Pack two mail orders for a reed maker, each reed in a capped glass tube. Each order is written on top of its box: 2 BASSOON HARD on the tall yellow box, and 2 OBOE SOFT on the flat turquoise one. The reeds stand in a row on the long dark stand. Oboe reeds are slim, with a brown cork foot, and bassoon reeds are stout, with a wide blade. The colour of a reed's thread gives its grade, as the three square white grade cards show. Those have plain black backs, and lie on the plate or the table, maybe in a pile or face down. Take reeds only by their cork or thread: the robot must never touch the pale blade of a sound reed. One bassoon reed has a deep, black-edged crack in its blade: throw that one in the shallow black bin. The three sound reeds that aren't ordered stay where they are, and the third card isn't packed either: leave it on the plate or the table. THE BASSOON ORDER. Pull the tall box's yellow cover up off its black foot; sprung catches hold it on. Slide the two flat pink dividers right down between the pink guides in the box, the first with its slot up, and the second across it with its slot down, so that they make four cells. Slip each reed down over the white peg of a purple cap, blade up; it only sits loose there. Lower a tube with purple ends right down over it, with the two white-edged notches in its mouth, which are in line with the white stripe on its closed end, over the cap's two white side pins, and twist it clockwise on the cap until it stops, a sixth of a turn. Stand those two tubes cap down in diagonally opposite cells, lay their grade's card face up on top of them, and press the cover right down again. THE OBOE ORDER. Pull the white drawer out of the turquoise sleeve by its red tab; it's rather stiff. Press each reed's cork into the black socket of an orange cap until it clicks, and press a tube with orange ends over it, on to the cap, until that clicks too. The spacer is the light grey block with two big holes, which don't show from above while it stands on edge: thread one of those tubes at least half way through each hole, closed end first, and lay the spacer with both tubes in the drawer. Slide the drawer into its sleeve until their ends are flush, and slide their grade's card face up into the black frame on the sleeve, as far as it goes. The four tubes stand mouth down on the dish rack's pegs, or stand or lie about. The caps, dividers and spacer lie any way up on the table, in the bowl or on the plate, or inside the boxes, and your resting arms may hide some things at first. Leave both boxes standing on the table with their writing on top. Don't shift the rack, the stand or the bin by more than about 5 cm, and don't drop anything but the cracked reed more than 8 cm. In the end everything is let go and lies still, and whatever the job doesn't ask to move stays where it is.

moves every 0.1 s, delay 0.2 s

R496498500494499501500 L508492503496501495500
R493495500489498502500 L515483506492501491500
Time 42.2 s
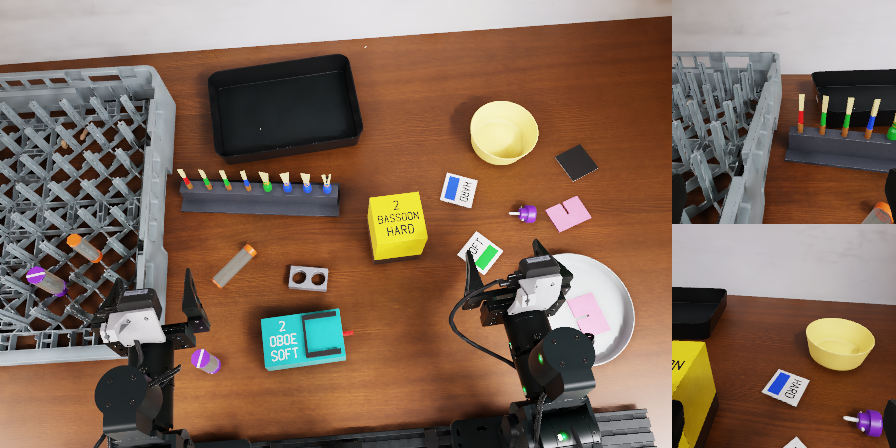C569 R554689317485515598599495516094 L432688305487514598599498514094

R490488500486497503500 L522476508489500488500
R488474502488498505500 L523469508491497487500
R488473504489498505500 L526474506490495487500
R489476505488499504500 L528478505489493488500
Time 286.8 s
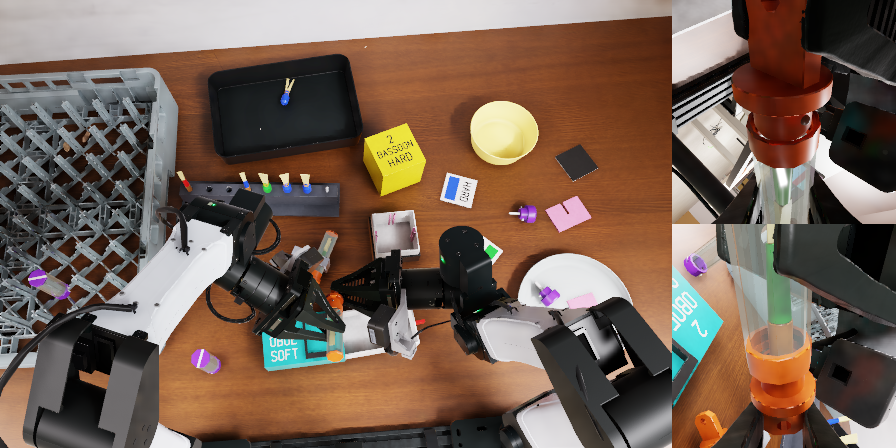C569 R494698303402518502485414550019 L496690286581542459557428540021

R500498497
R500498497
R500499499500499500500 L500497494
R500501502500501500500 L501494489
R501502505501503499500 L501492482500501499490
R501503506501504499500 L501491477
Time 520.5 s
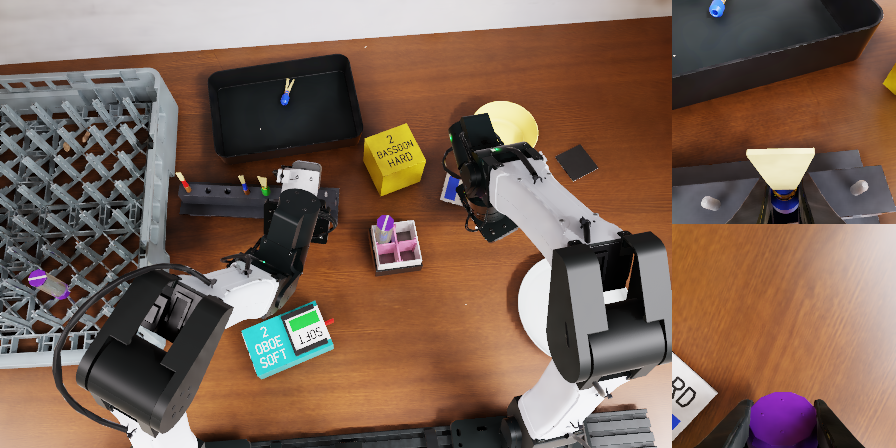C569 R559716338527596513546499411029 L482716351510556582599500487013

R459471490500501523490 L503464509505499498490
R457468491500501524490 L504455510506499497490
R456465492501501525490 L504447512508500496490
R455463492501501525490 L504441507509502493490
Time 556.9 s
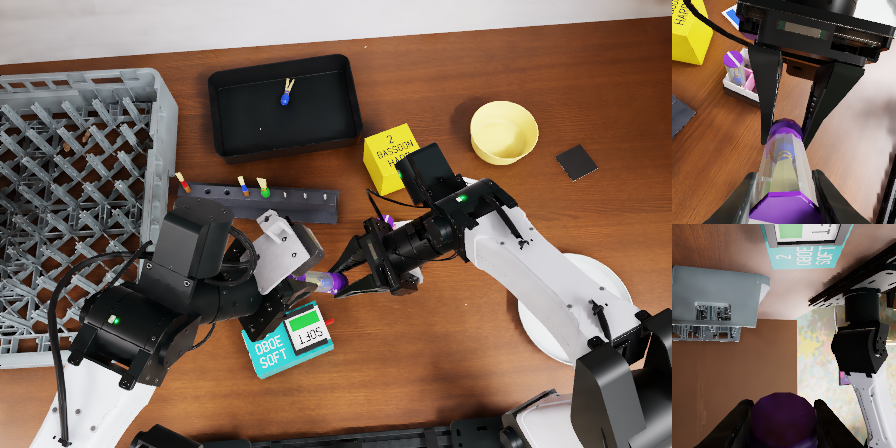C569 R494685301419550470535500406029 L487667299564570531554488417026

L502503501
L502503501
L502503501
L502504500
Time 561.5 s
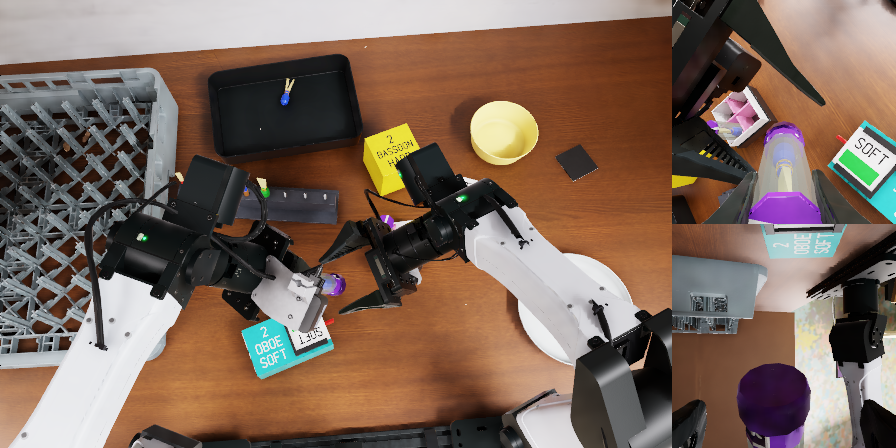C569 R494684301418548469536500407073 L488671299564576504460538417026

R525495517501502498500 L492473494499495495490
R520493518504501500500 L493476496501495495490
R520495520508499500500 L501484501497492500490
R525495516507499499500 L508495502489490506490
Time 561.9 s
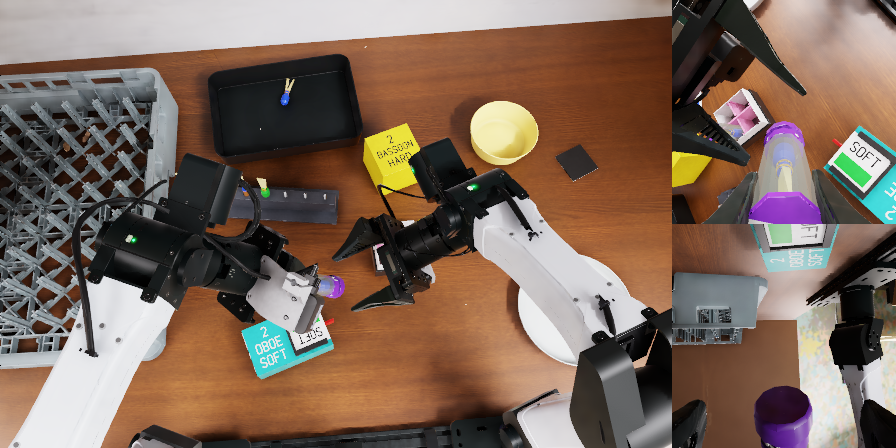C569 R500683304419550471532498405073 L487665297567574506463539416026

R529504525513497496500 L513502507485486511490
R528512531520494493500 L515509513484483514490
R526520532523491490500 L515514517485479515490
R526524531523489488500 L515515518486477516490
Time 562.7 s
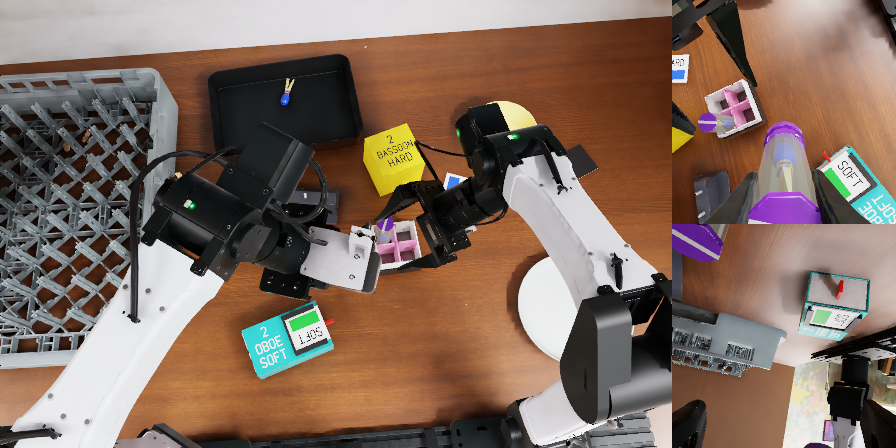C569 R516690320431570482544521412073 L499665303551586502482513402026

R523520524514489487500 L510517516496479513490
R525519524513489487500 L511519518497479513490
R528520527514488486500 L515520520498477513490
R524517524511490489500 L513519518498481511490
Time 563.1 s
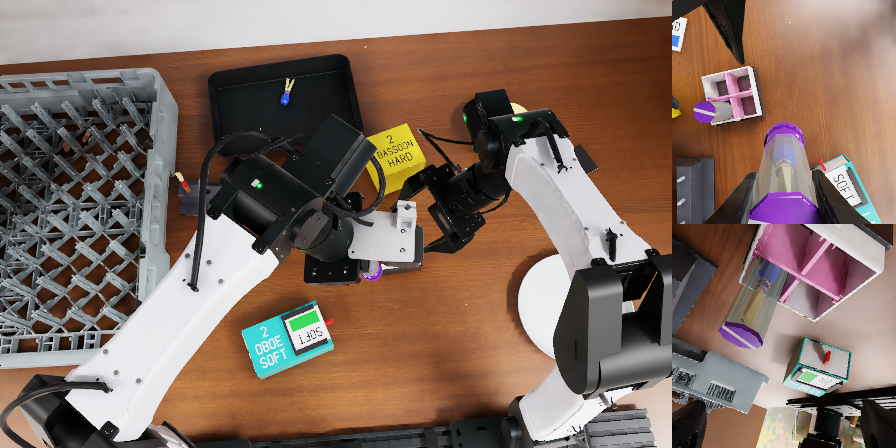C569 R523696327443581486557527422073 L506668307540591505500506400026

R526518525511488487500 L513526518498480512490
R529518528512487486500 L516527521500478513490
R525516524510489488500 L514524518501482511490
R528517523510489487500 L514530518501481512490
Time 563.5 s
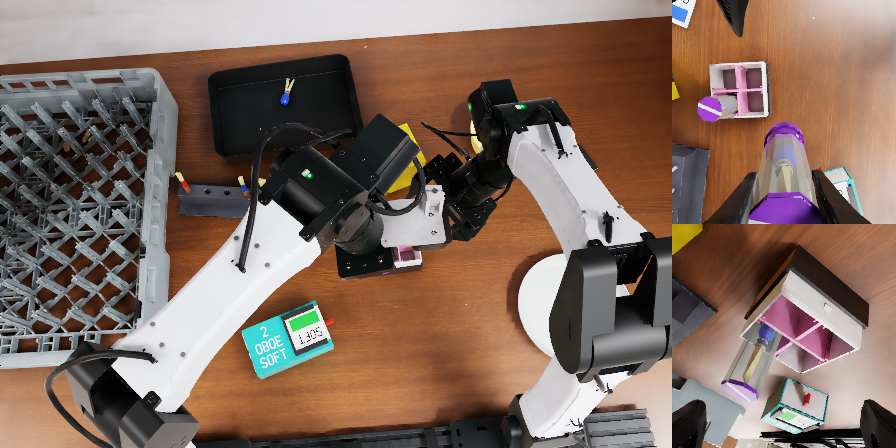C569 R530701334454588490569527433073 L513674312531595509517504401026

R530517525510488486500 L514531521502479512490
R528515524509489487500 L514529520503481511490
R532516525508487485500 L514533519504480512490
R536516527508486484500 L515533521506478511490
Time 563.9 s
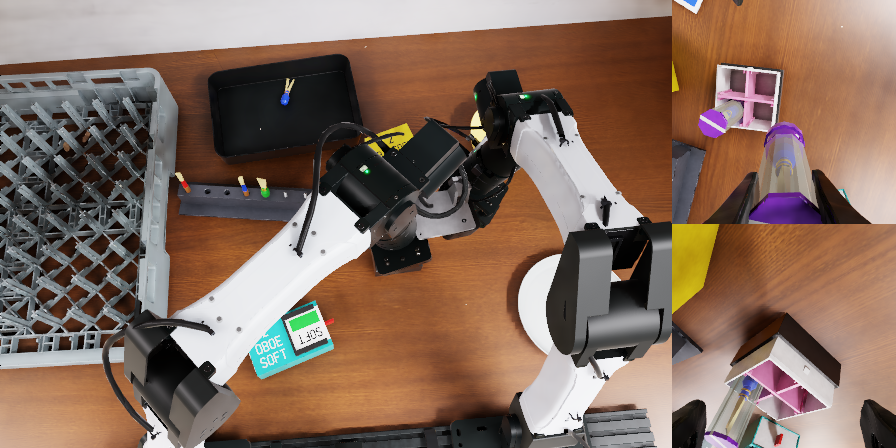C569 R537705340466594494578525443073 L520682315521597511532504405026

R531514523507488486500 L511527519506481510490
R532514521505488486500 L507523518507482508490
R531512520504488486500 L504517518509483507490
R531512519504489487500 L503513517510484506490
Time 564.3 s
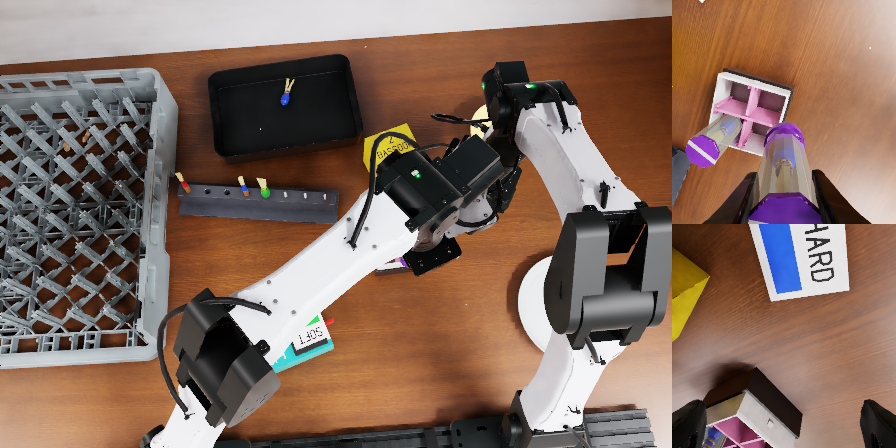C569 R546709346479598497587518454073 L526690319512598515546508412026

R526510514503491489500 L503512515509487505490
R523508513502492490500 L500512512507490505490
R520507513502493491500 L497511511506493504490
R518507511502494492500 L497511510505495504490
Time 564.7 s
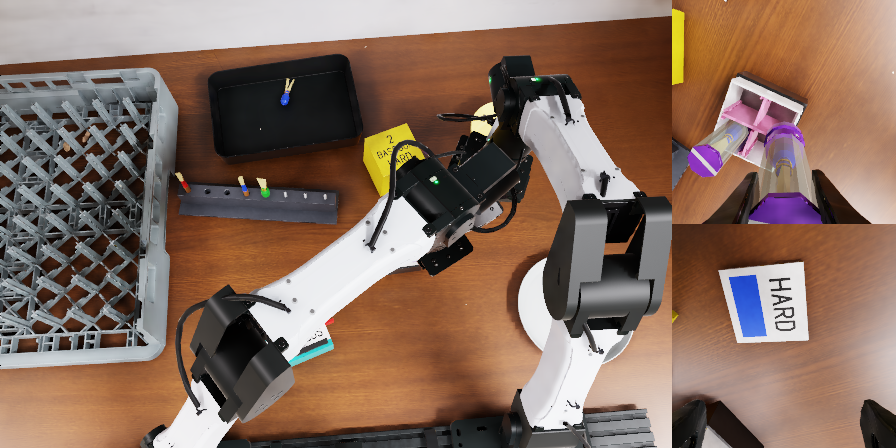C569 R553711350489599498593509464073 L528692321508597521556513418026

R516507509501495494500 L495512507504496504490
R515506509501496494500 L494514506504497505490
R514506509501497495500 L493515504503497505490
R514506509501497495500 L491514503503497506490
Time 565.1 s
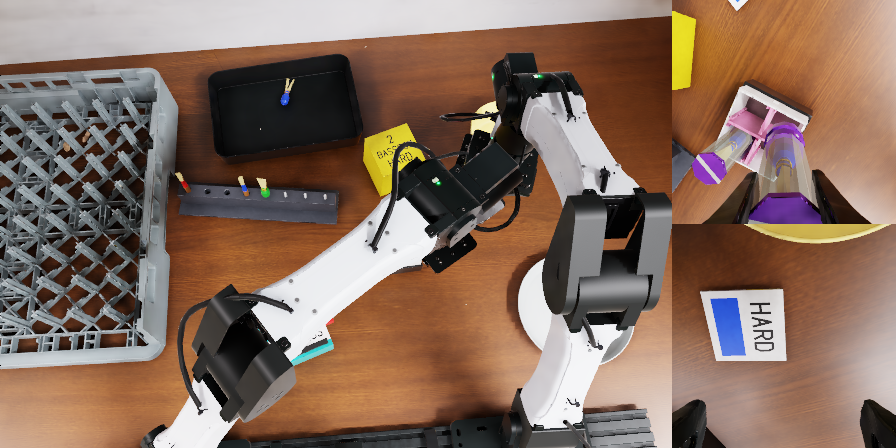C569 R557712352495600499595505469073 L529692322510597524559514420026

R513506509501497495500 L491512503503498506490
R510505508501498496500 L492510503503498505490
R507504507 L492509503503498505490
R506504507 L492508503503498505490
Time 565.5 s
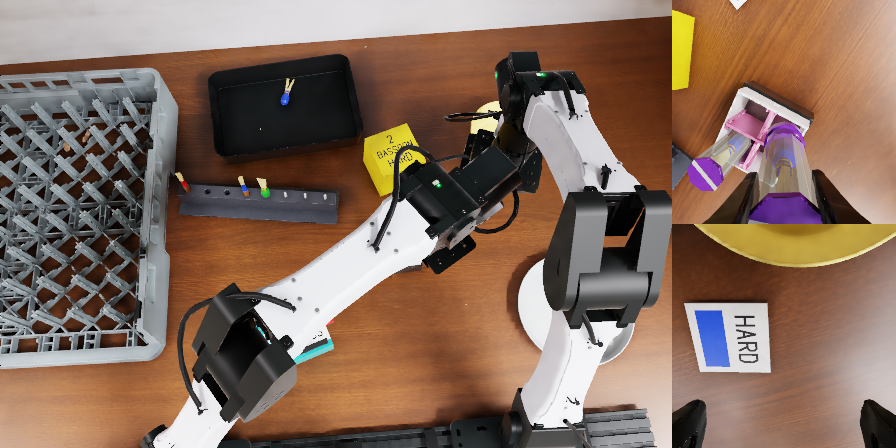C569 R559713353498600499596501472073 L529693323509597524559515421026

R505504506 L492508503503498505490
R505504506 L493505502503499504490
R505504505 L496503502502499503490
R504504504 L498500501
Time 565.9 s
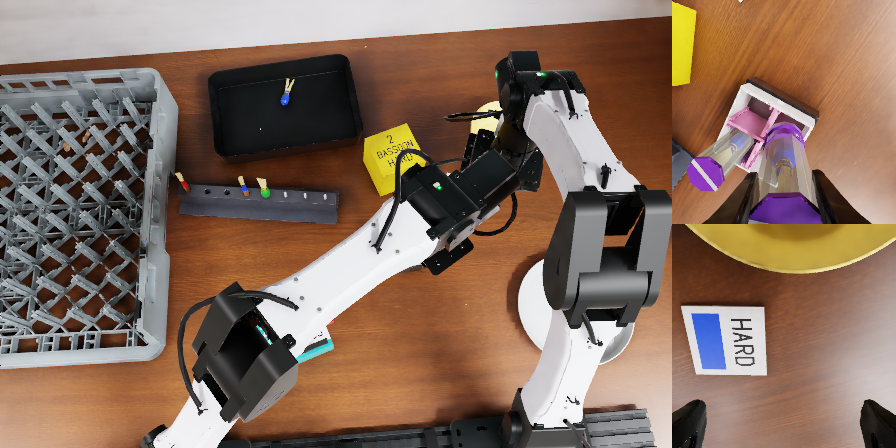C569 R560713353499600500596501473073 L528696323505596526560518422026

R503502502 L499498501
hold
hold
hold
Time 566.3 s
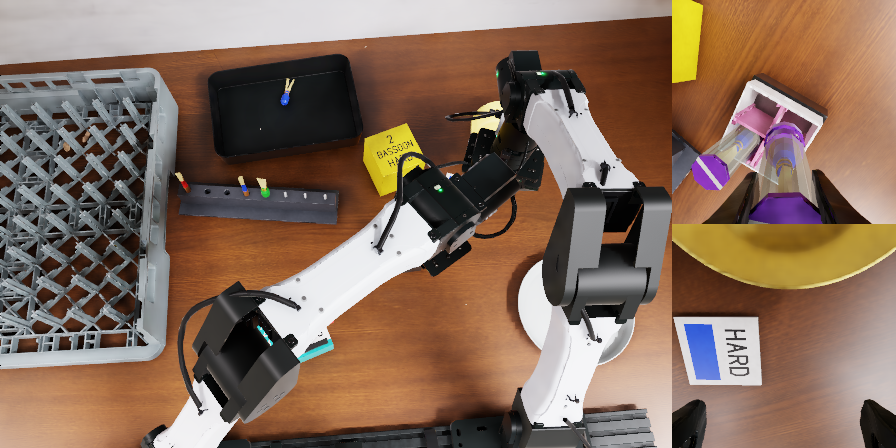C569 R561714354500600500596500472073 L527696323504596527560520422026

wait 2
L501501500
L502504500
L502507500
L502510500
L500511499
L500509498
L500507498
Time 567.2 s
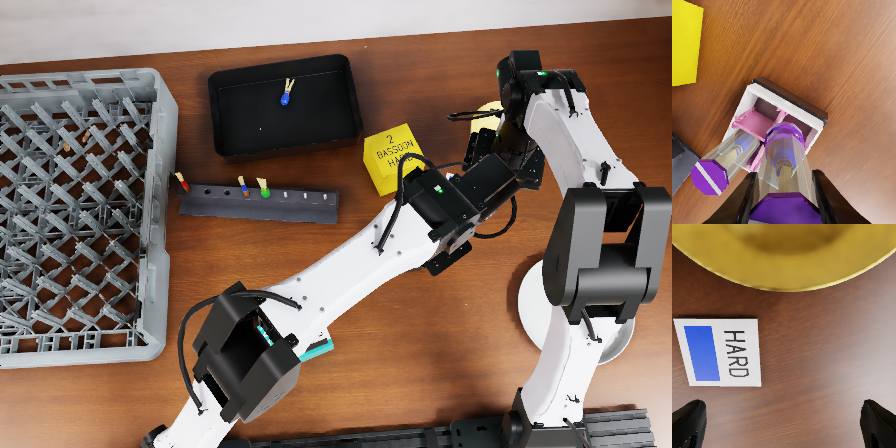C569 R561714354500600500596500472073 L527697324504596528560520422026

L502505498
L503505497
L503505497499500499490
L503505497498500498490
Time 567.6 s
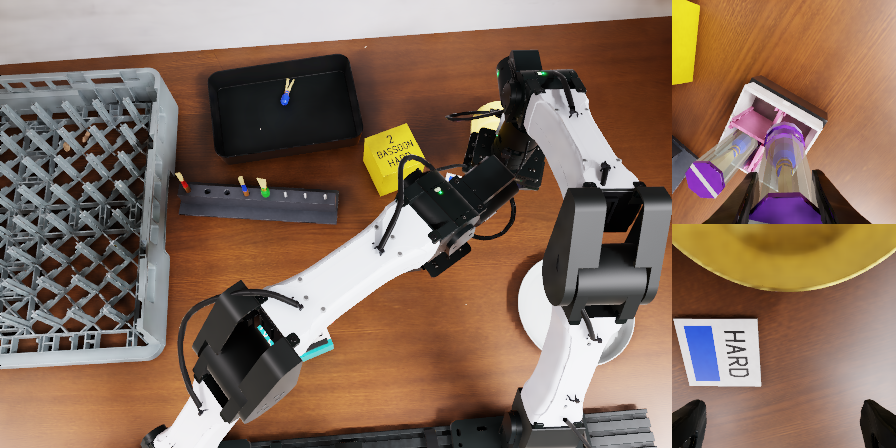C569 R561714354500600500596500472073 L528698323504596527560520422026

L500507500496500495490
L498508501494500493490
L496505500492501492490
L495500502492502490490
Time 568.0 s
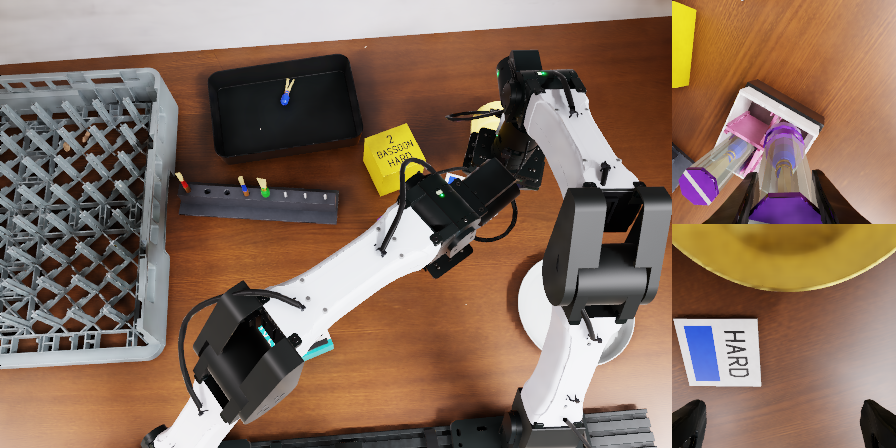C569 R561714354500600500596500472073 L528700323505596526560518422026

L495498502492504489490
L495498502493505489490
L496499501493506490490
L496501500494507492490
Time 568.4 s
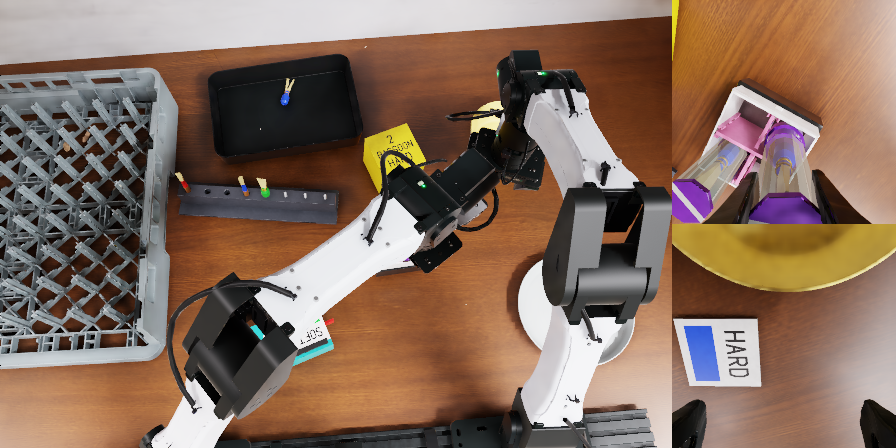C569 R561714354500600500596500472073 L526702325513597520562507422026

L497502500496507493490
L498503500497507495490
L498503499498507496490
L499503499499507496490
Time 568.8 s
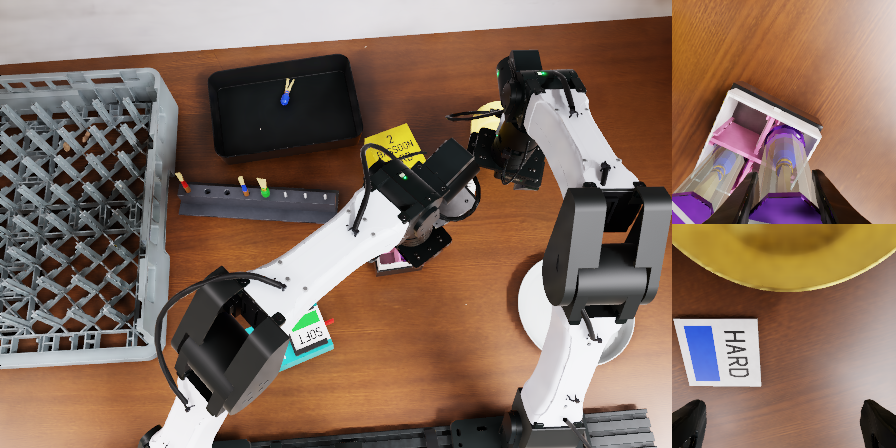C569 R561714354500600500596500472073 L525704325519597515559501419026

L498504499499507497490
L498503499499507497490
L499503500499507497490
L499505500499507497490
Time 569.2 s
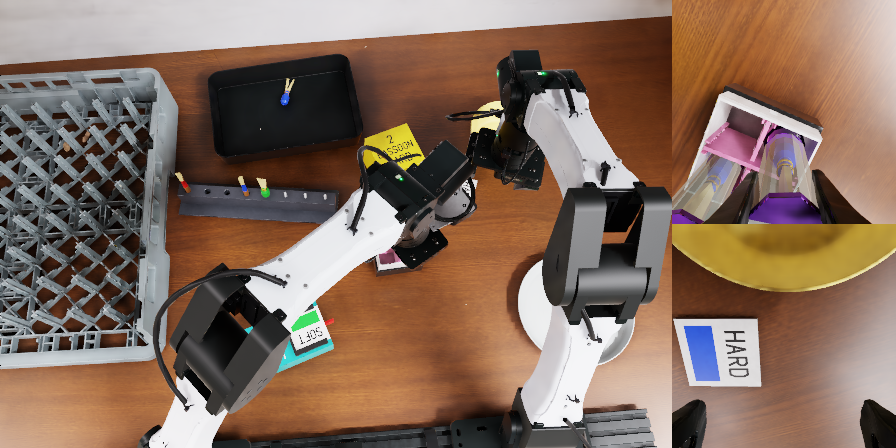C569 R561714354500600500596500472073 L525706325520597513555500416026

L499503500499505497490
L499505499499505498490
L499506500499505497490
L499508499498506497490
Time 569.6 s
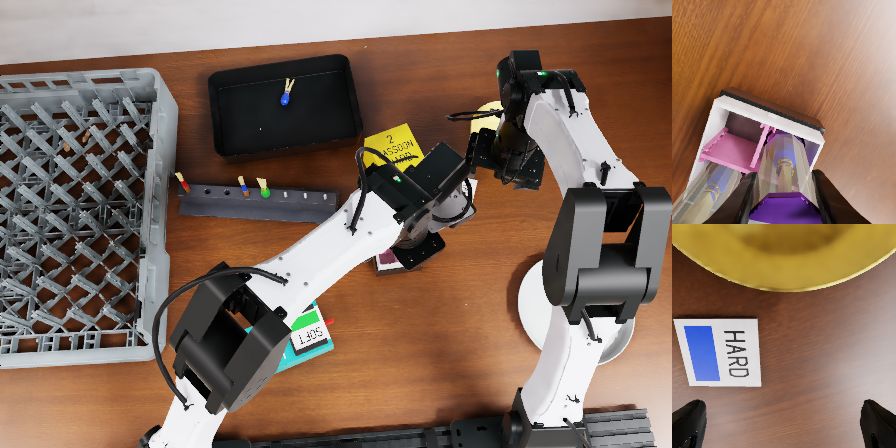C569 R561714354500600500596500472073 L525708325521597513552500414026

L498506499498505498490
L499504499498504498490
L499503500498503498490
L499503499498503498490
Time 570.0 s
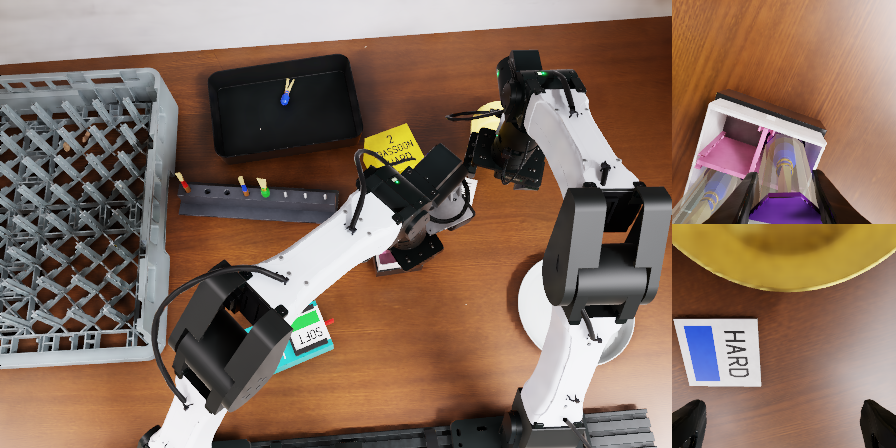C569 R561714354500600500596500472073 L525709325521597513549500413026

L499503499498503498490
L499503500498502498490
L500502500499502498490
hold
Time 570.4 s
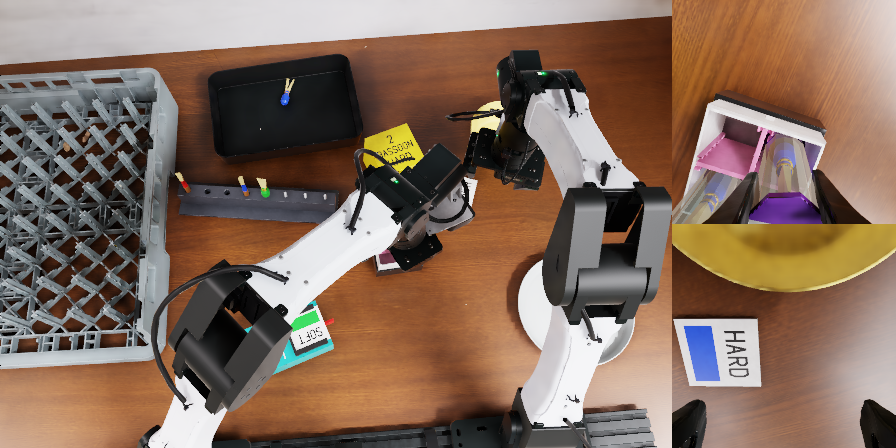C569 R561714354500600500596500472073 L525709325522597512548499412026

hold
hold
hold
hold
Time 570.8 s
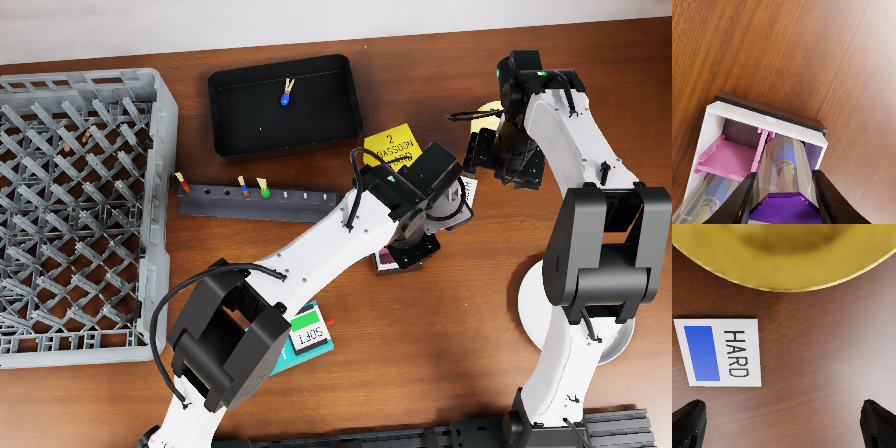C569 R561714354500600500596500472073 L525710325524597511547499412026

L500501499499500500514
L500501499499500500510
L500501499499500500508
hold
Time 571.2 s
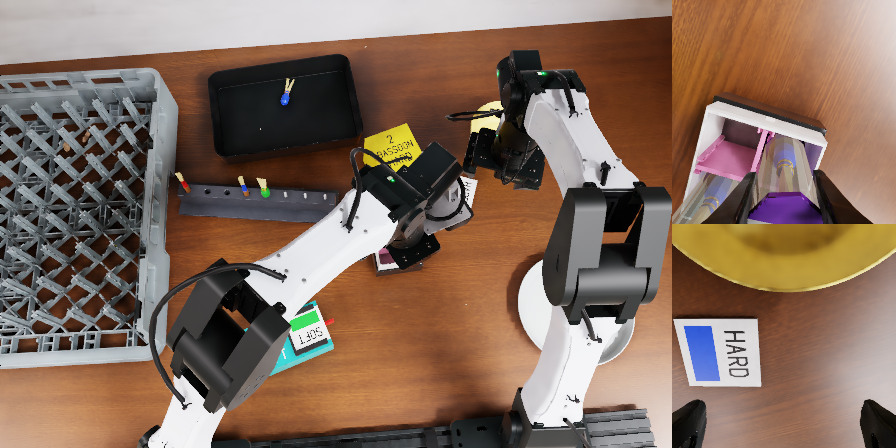C569 R561714354500600500596500472073 L525710325524596510547498412036

hold
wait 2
L500486502501499500500
L501471504503499499500
L504461507504499497500
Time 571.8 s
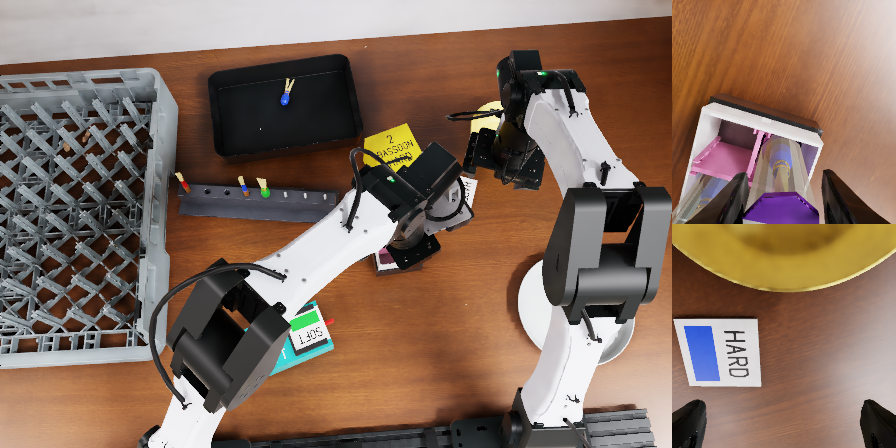C569 R561714354500600500596500472073 L525710324524597509547497412035

L506451509506499496500
L504448507505499496500
L492456503504493497500
L481465500502487499500
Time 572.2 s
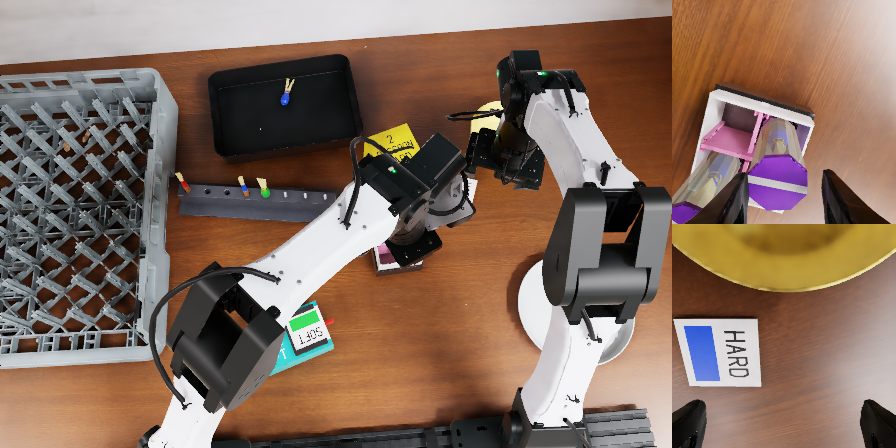C569 R561714354500600500596500472073 L524701324522597508546497412035

L469473495499481500500
L462481492497476501500
L459488489496474502500
L459490487495473502500
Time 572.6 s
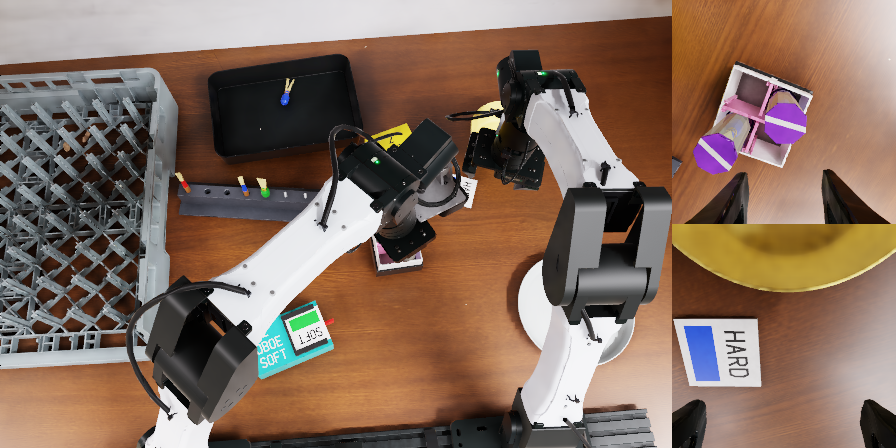C569 R561714354500600500596500472073 L517693322522597509557495418035

L459491485495473502500
L459492485496472502500
L459494484497472503500
L458495483497472503500
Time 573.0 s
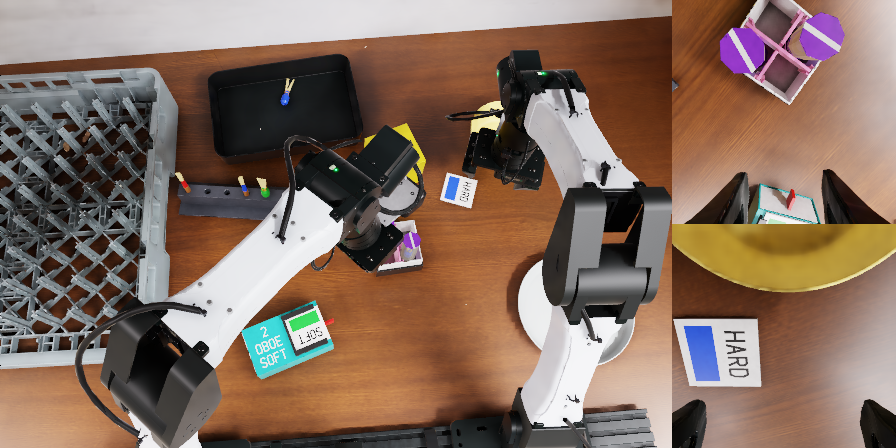C569 R561714354500600500596500472073 L504691316519598507576490436035

L458498482497472504500
L459500481497471504500
R500499501 L460501479497471504500
L460501478498471503500
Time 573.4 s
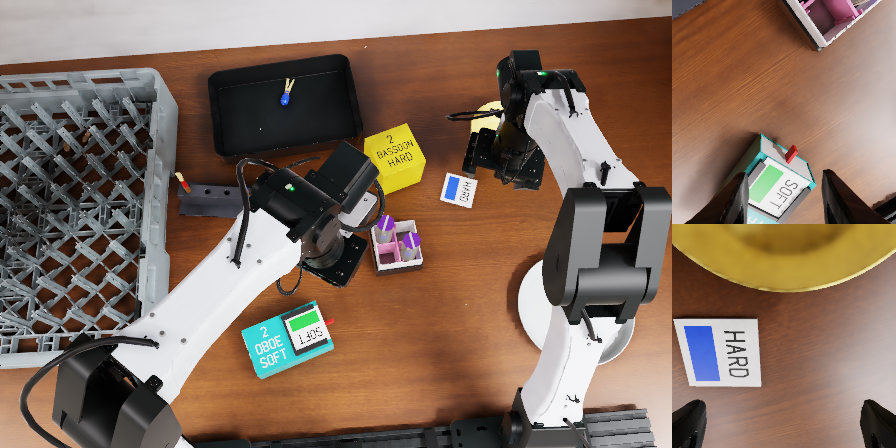C569 R561714354500600500596500472073 L492691309514599506590490458035

R500498502 L461500478499472502500
R499496503501500500500 L461500477500472502500
R489494503502500500500 L462502476500472502500
R478494502 L463503476501471502500
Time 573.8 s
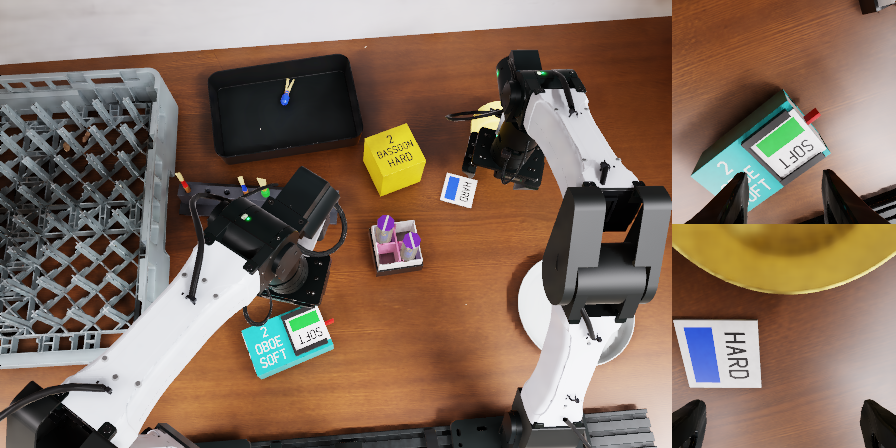C569 R561714355500600501596500472073 L480692301512599507598489483035

R471493501502500501500 L464509476500471502500
R465492500 L465514476499471503500
R474493499 L476511484499479503500
R482496499 L479515487497482505500
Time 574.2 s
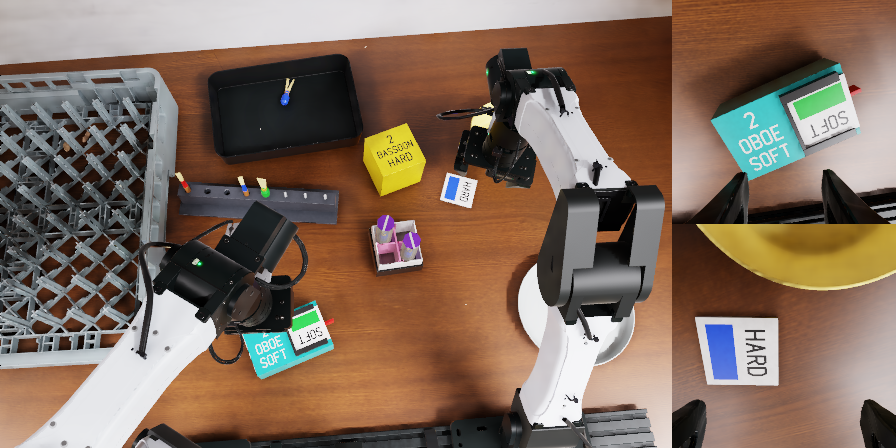C569 R555714355500600501597500474073 L469694291510599509599489510035

R487499498 L481519488496483506500
R488501498 L480522487495484506500
R487502496 L483517490497486505500
R489505493498501500500 L486514495499488505500
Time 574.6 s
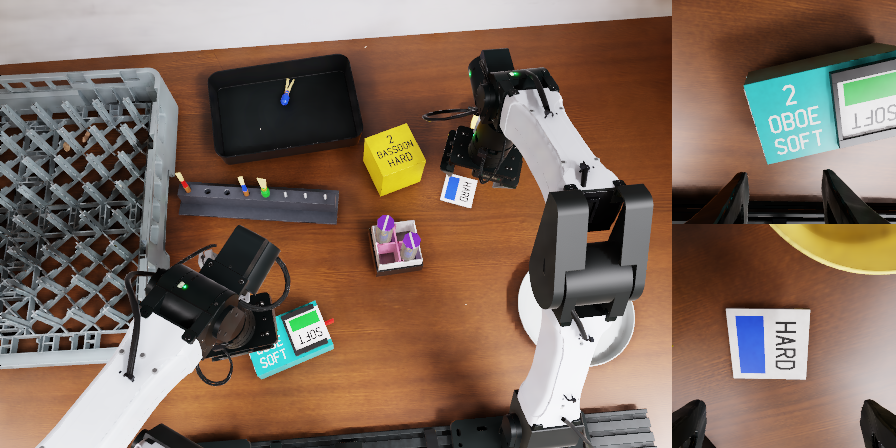C569 R551714356500600503596501473073 L464700285506600503596494525035

R491507491 L489512497500491505500
R493509491497501499500 L490511498500493505500
R493511491497500499500 L491510499500494504500
R493512490497500499500 L492509500500494504500
